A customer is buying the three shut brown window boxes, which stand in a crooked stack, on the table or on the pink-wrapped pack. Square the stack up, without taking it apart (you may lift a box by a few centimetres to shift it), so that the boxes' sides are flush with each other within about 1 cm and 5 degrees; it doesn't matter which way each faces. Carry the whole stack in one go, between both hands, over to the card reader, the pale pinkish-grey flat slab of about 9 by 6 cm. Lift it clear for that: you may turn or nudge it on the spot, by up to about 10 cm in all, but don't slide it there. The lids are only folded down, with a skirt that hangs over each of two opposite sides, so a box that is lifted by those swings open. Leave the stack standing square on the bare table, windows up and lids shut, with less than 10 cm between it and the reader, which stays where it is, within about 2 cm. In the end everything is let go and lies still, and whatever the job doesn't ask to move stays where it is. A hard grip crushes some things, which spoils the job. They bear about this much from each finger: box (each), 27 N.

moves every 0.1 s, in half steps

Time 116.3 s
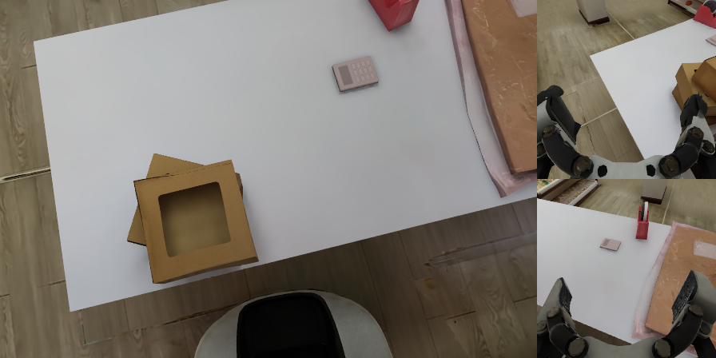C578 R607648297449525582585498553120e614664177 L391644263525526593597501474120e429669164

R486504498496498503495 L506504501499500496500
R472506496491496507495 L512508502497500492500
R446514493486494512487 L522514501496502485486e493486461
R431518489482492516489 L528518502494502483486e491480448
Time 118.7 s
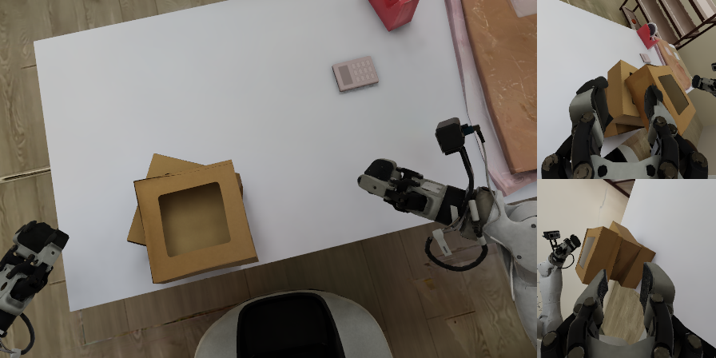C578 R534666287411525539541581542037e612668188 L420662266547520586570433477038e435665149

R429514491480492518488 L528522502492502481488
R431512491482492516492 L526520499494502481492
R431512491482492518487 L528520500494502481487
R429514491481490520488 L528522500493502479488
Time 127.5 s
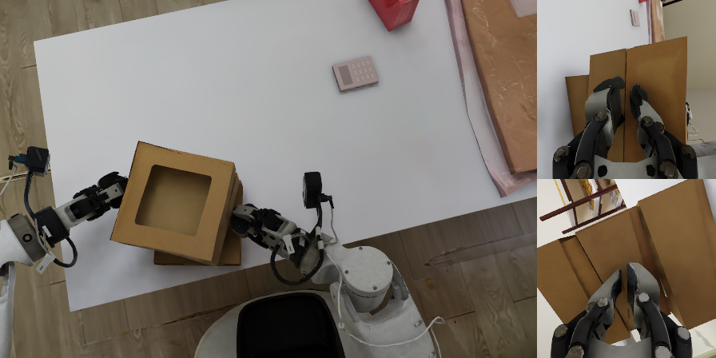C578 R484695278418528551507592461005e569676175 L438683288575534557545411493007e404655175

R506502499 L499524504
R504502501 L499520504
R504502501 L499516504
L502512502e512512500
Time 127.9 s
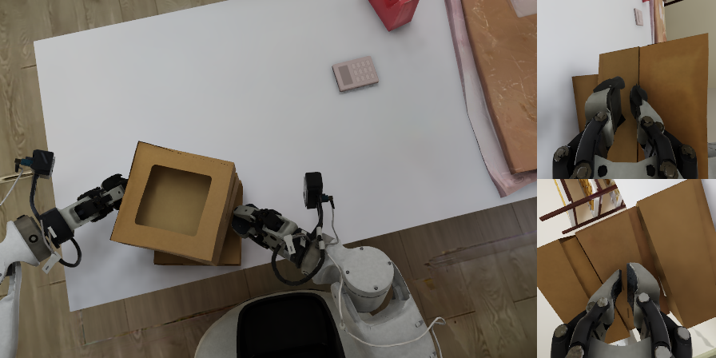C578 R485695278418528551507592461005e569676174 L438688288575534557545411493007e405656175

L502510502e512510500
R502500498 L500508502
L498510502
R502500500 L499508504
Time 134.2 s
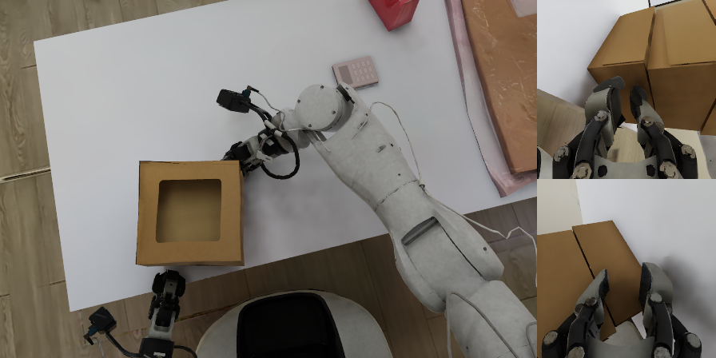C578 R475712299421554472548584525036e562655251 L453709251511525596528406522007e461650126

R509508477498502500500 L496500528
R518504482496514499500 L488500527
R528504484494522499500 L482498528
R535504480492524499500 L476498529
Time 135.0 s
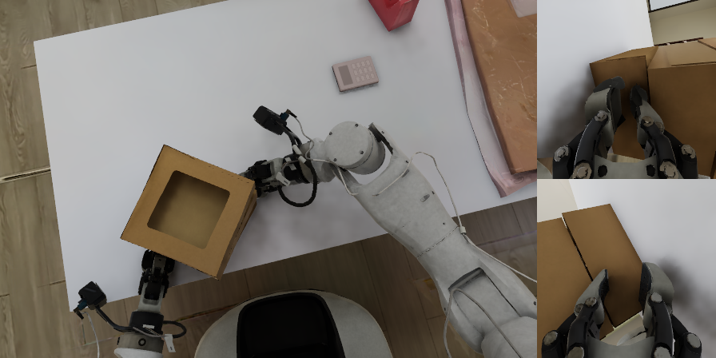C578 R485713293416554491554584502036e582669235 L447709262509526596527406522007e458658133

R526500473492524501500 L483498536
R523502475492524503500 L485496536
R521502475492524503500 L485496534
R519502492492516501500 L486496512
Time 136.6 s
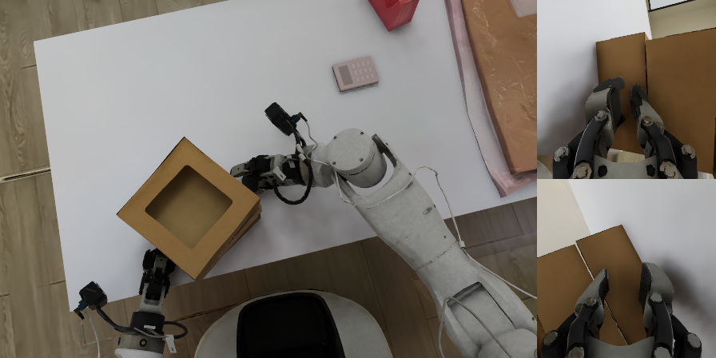C578 R483713298415553503552584486036e581672231 L448708261510526596528406522007e459656132

R493500509 L505496495
R495500505 Le512498500
Le510500501
hold
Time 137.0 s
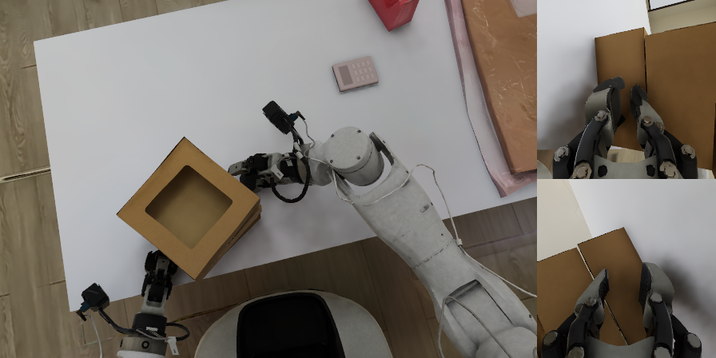C578 R483713298415552503552584486036e580671232 L449708261510526596527406522007e460656132

hold
hold
hold
hold
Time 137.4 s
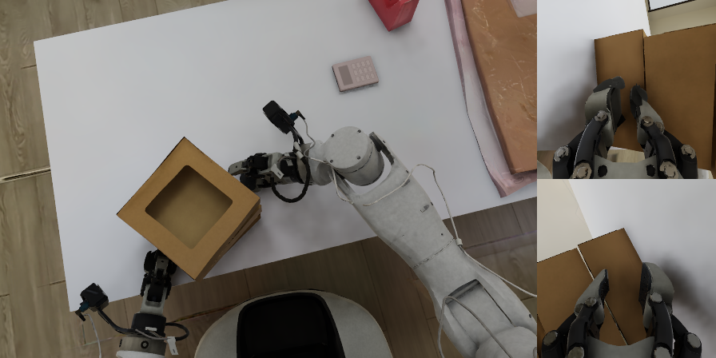C578 R483713299415552503552584486036e580671232 L449708261510525596528406522007e460656131

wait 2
R500474500 L502476500
R500450498 L502452500
R499424496 L502426502
R499412496 L502414502
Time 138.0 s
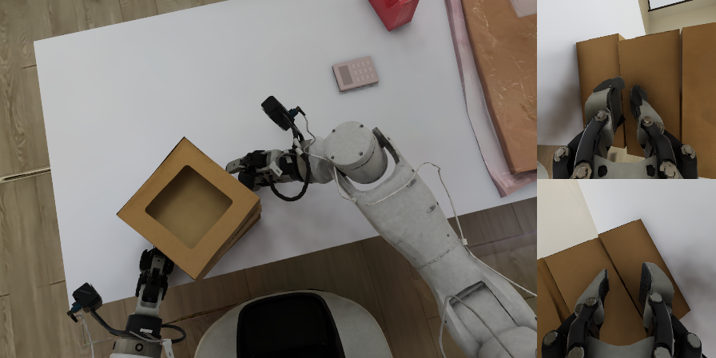C578 R482703297415553503552584485036e581671232 L449698261510526596528407522007e461653129

R493434491 L509438509
R488464486 L514468514
R488488484 L516490514
R488496484 L514492516
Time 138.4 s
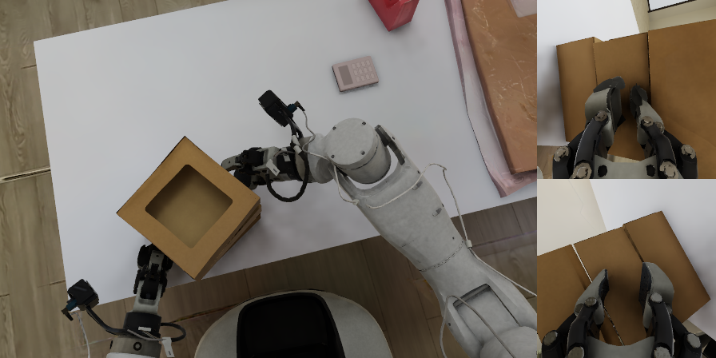C578 R481696297415553505552584486036e582671232 L450692263509526596528407523006e462652128

R490494485498502502500 L510492515500504498500
R490490485 L508488515500508498500
R490492485498504504500 L504488517502510500500
R488494486498506504500 L502492518502512498500
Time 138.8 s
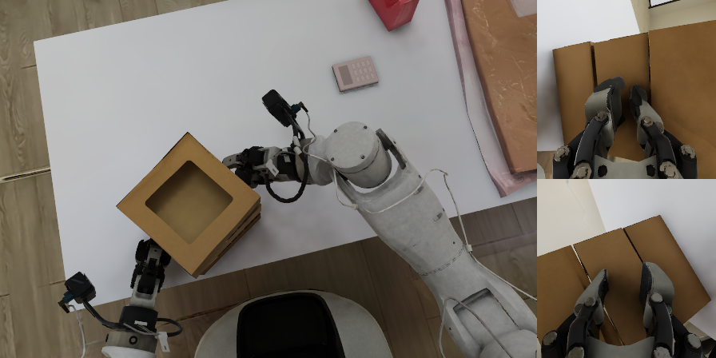C578 R481696298416554510552584484037e582672230 L449691265512527596529407522006e460654130

R492498487 L499498510502510498500
R495500489 L498500500
R504506499 L491508489
R515514510 L484514480
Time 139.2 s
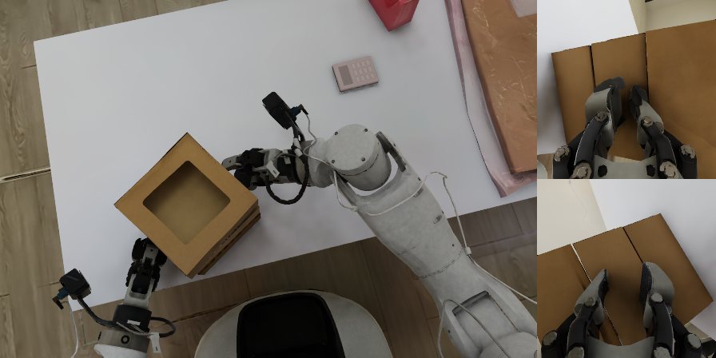C578 R481697297415552508550585483037e582672229 L448691264516525596529406520006e457655130

R513536510 L488538484
R509548507 L493554491
R504550501 L497554496e510512513
R501542496 L500540498e513510512
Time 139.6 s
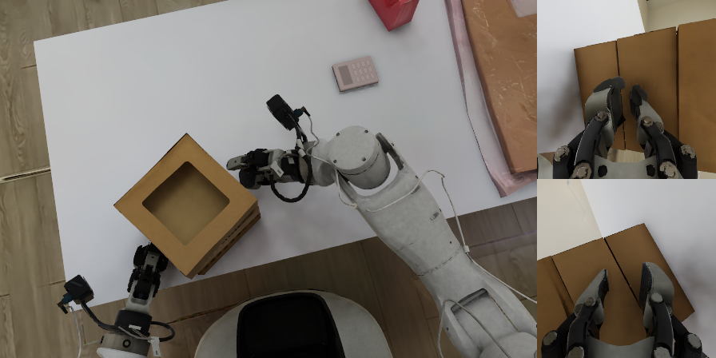C578 R483705299415552509550585483037e582672229 L447700262516526595529407520006e457656131

R501526496 L500524500
R500520498 L498520500
R500520498 L500520502500498500500
R500522498 L500522502
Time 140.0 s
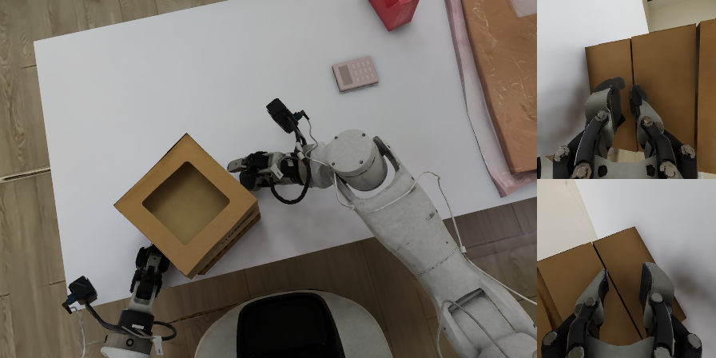C578 R483708299415552509550585483037e581673229 L446704262516526595529407521006e458657132

R501518496 L502516502
R501516496 L502514500
R501516496 L502514500
R500518498 L502514500
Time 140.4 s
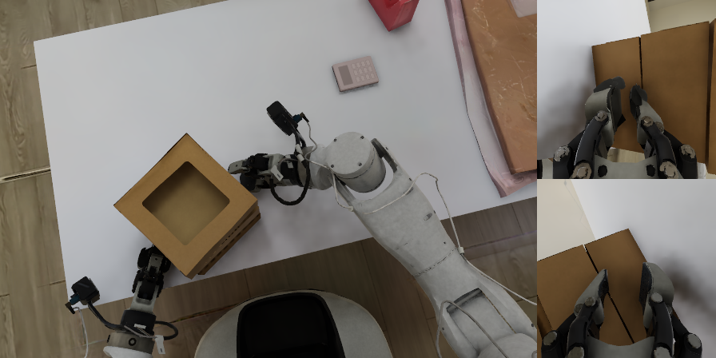C578 R483711299415552509550585483037e581673229 L446707262515526595529407521006e458657133

R498516498 L502514502
R498510498 L502508502
L502502502
hold
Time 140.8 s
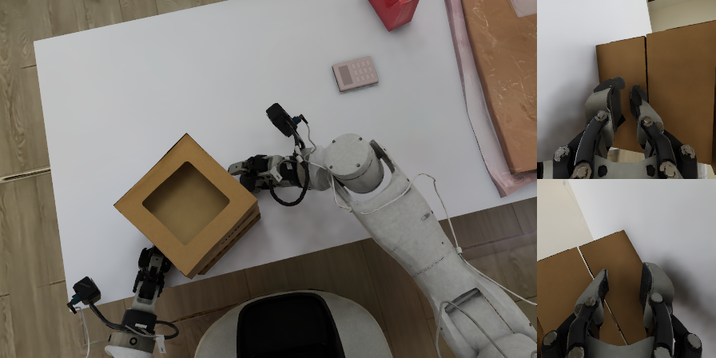C578 R483713299415552508550585483037e580673228 L446708262515526595529407521006e458658134

hold
R497500494502498498500 L507500507
R491500489506496499500 L510500513
R488498484506496501500 L514500516
R488500484 L514502516
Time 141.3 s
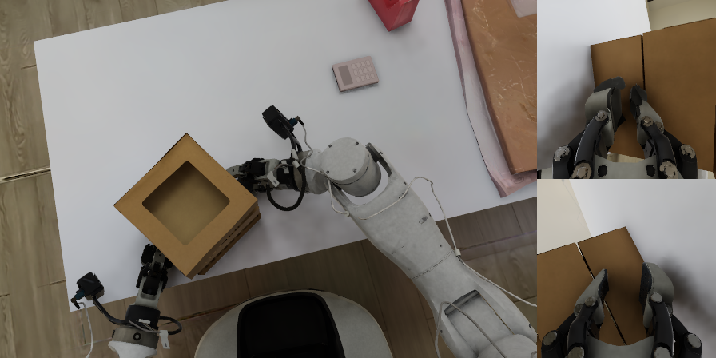C578 R481713297415552509551585486037e580673228 L448708264515526595529407520006e459659135

R488500484 L514502514
R486498484 L514502514
R486496482 L515496512
R484492480 L517492510
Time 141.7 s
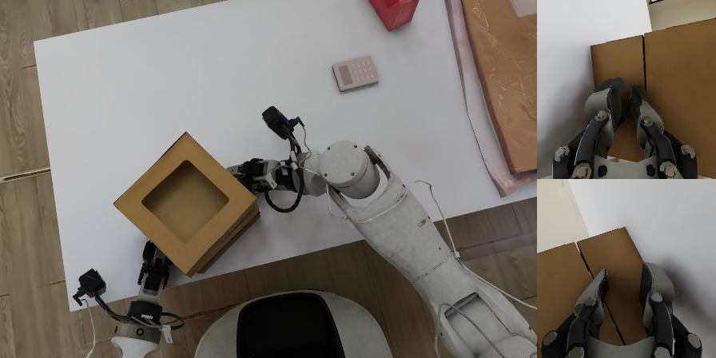C578 R481713297416553511552584486037e580674227 L448708265514527595530407522006e459659136

R485478478 L517478508
R485466478 L517466506
R486458480498496504500 L517452506504504499500
R487454478498494504500 L517448506504504497500
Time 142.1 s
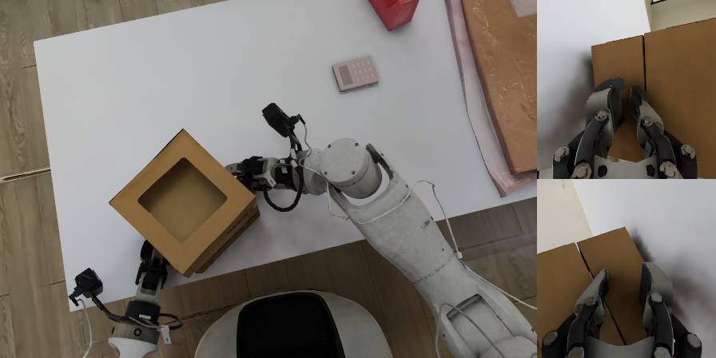C578 R481708298417554512553584486036e581673227 L448704266513528595530407523006e460658134

R485458478498494504500 L517454506504504497500
R485464478498494504500 L515462506
R485478478498494504500 L515476506
R485486478497494506500 L515484506
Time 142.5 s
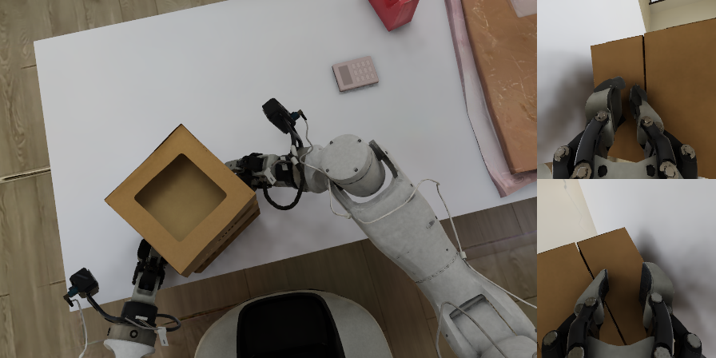C578 R481704298417554512553584486036e581673228 L448699266514527595530407522006e460657133

R485492478498494504500 L515490506
R485492478498492504500 L515490506
R485492476498492504500 L516490504
R485492478498494504500 L516490504
R485494478498494504500 L515490506
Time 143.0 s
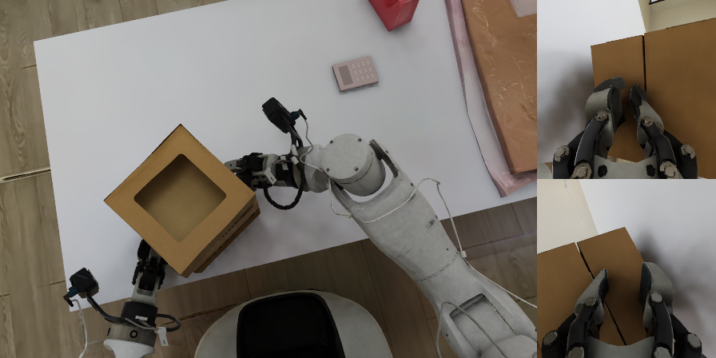C578 R481703298417554512553584486036e581673228 L448699266514527595530407522006e460658133

R485494478498494504500 L515490506
R492494481498496504500 L521490513502506498500
R500494486 L528490518502508498500
R517494496498502504500 L540488531502510498500
R528494504496504503500 L549490541502512496500
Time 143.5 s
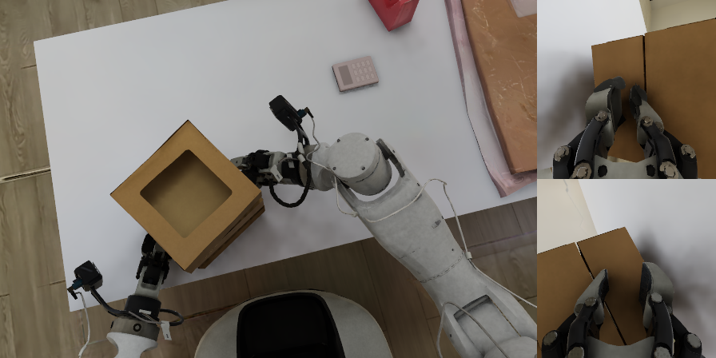C578 R485703300417554515552584485036e583673227 L451699269516528595530407522006e459659136

R541494513496506503500 L560488554504516497500
R546494518498508504500 L567490559504518499500
R529494506498506504500 L555488545502514498500
R529496506497506506500 L555488543502514496500
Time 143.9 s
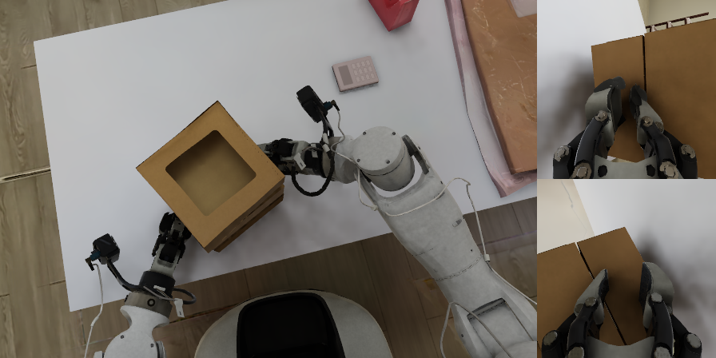C578 R495703306419554521551584481036e588673226 L459699278523528593532407519005e458665143

R539494513497506506500 L562490552502518496500
R535496511498506504500 L560488548504516499500
R533494510498506504500 L558488548504516499500
R538496515498506504500 L566492553502516496500
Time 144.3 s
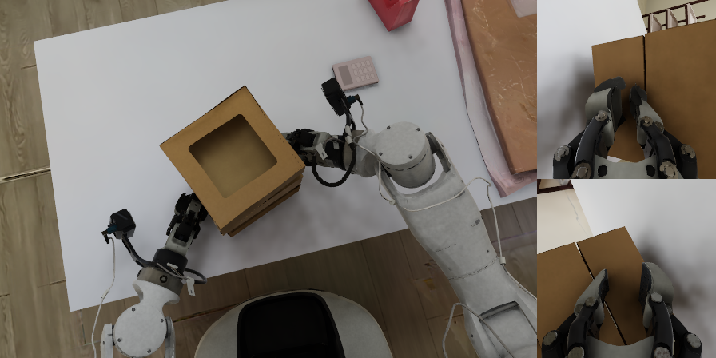C578 R505703312420554528549584477036e591673224 L467699287531527591533407516005e456669152

R531496512498506504500 L561488546502516496500
R533496512498506504500 L563488546502516498500
R538496515497508506500 L566490551502518498500
R533496512498506504500 L563488544502516496500
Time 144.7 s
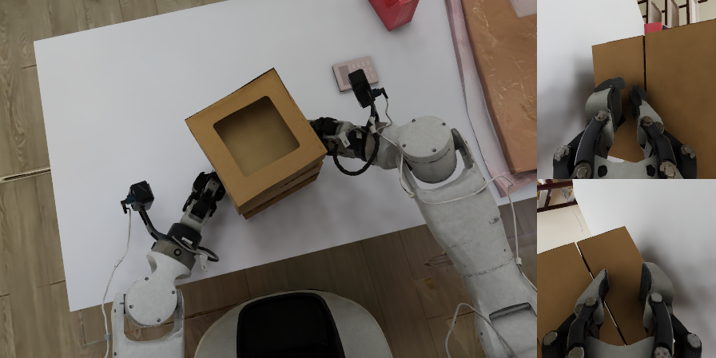C578 R515703318423554534547584473036e594672224 L475699296539527588535407514005e455673162

R531498512498506504500 L563488544502514496500e513512554
R538498517498508504500 L568490549502516496500
R530496514498506504500 L565486543502516496500
R530498514498506504500 L565488545502516498500
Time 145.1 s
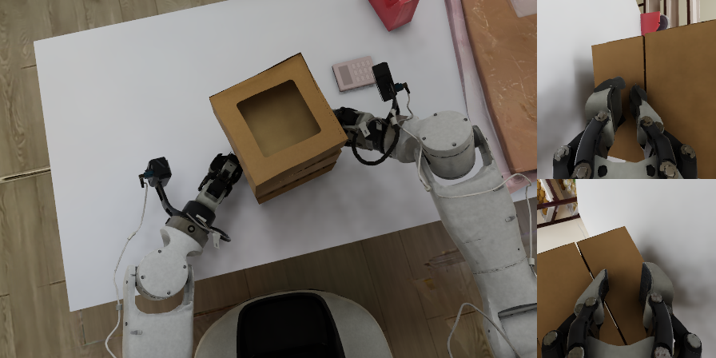C578 R525703323426554539545584469036e597671224 L483700304545527585535407511005e456675172

R536500519499508504500e499502496 L570494549502518498500
R523498511499504504500e497504496 L560490538502514496500
R513506506497502506500 L551498529502512496500
R515514506497502506500 L550506531502512498500
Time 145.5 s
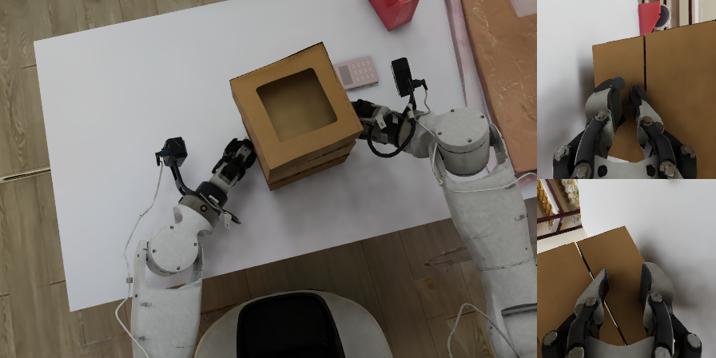C578 R533705328428554544542584467036e597671223 L490701312550527582536407509005e456675181

R506510503 L544500522502510498500
R496512498499500504500 L537502513502508498500
R494520497 L535512511502508496500
R493526493 L531518508502506496500
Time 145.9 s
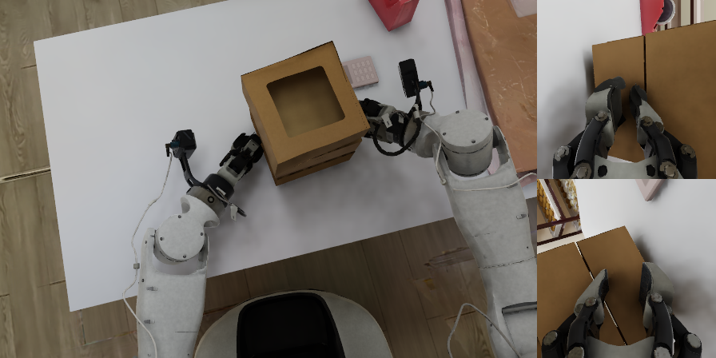C578 R537708329429553546541584466036e597671223 L493705315553527580536407508005e456675186

R485524490 L526516503
R481514489 L522506501
R483510490 L518500498
R485508492 L516498498
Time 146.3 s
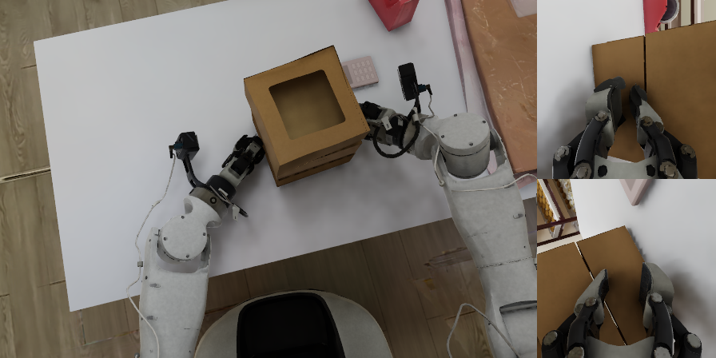C578 R537712330429553546541585466036e596671224 L493708315553527580536407507005e456675187

R487506492 L512500498
R491504493 L506500497
R493500495 L501498496
R497500496 L499498496
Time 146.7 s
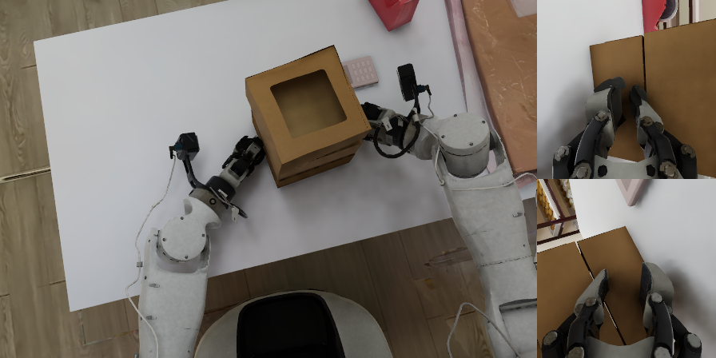C578 R537713329428553545541585466036e596671224 L494708314554526580535407506005e456675187

R500500498 L497498496
R502500498 L496498498
hold
hold
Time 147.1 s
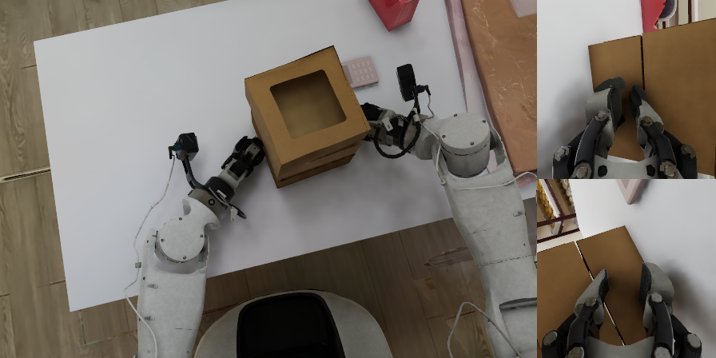C578 R537713329427552544540585466036e597671224 L493708314555525580535406506005e455675186

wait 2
R514492504 L487494494
R525486509 L475486491
R544468506 L465470475
R557452499 L463456461
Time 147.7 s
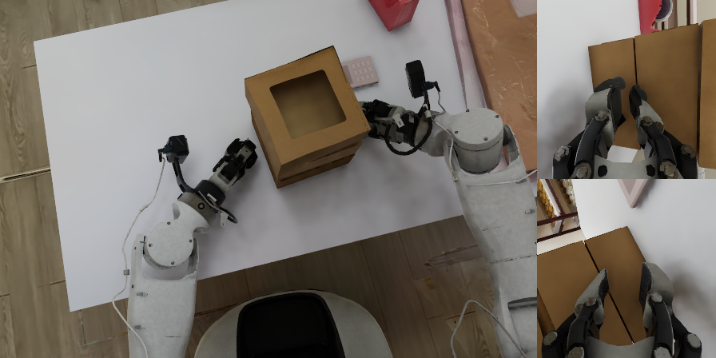C578 R542709329427552543540585466036e600669224 L489703311555525579535406506005e454675182

R563438484 L469442446
R561432468 L478434439
R546444470 L487444448
R535458476 L489458460
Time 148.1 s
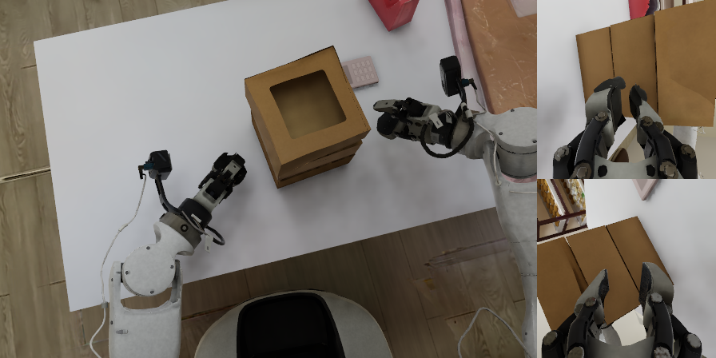C578 R552697324427552544540585466036e608667219 L485692300555525580535406505005e452675172

R518480486 L495482479
R508492497 L497494494
hold
hold
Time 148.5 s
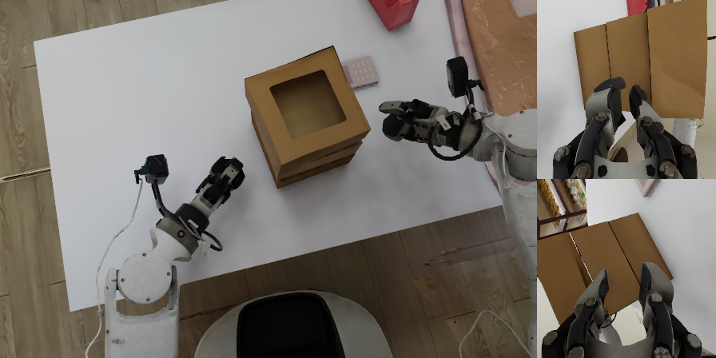C578 R554695323427552544541585466036e609667218 L484690299555525580535406505005e452674169

hold
hold
hold
hold
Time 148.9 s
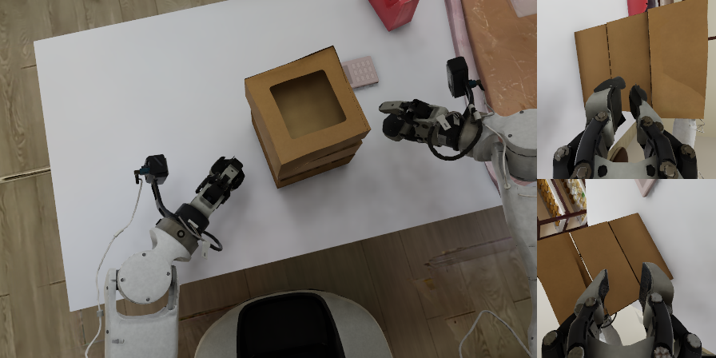C578 R554695323427552544541585466036e609667218 L484690299555525580535406506005e451674169

hold
hold
hold
hold
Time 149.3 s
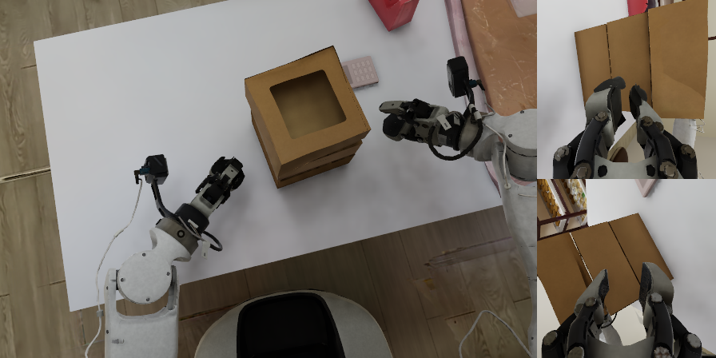C578 R554695323427552544541585466036e609667218 L484690299555525580535406506005e451674169

hold
hold
hold
hold
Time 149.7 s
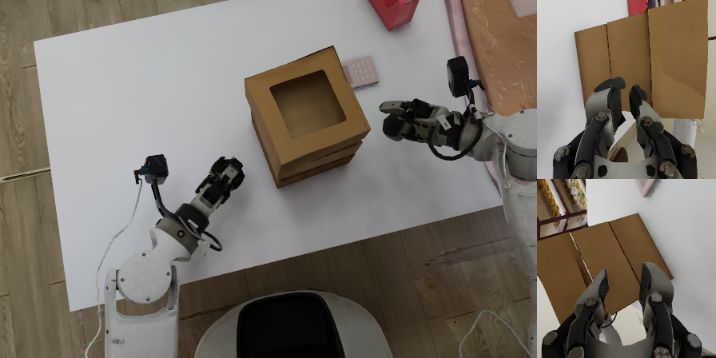C578 R554695323427552544541585466036e609667218 L484690299555525580535406506005e451674169

done
